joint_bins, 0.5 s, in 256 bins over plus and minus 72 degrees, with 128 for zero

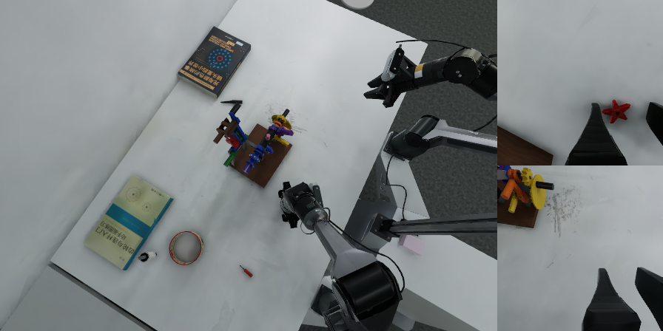R joints -16 45 -39 18 55 -27, 211 -304 202, 57 7 -82, 10 -99 -1, 33. L joints -36 108 -60 -2 48 105, 251 100 15, -1 1 -100, -60 80 2, 52. Camera 321 237 876, 13 -22 -97, -87 -49 0

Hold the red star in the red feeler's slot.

128 128 128 128 128 128 90 128 128 127 128 129 129 41
